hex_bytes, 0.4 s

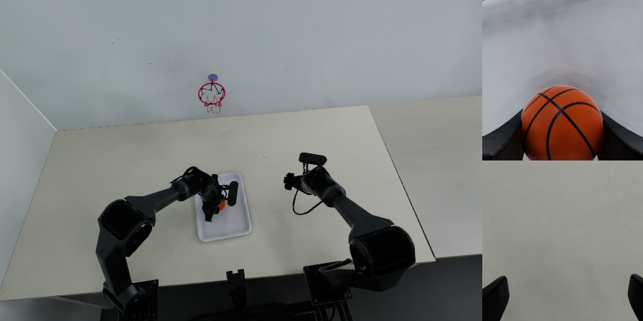R 210 854 438, 9 92 39, 98 0 -21, 99. L -105 930 408, 11 99 13, -11 14 -98, 50. Camera 976, -1 84 54, 100 2 0

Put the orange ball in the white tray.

8008008008008008000027F48148A07FA7F280A8C9
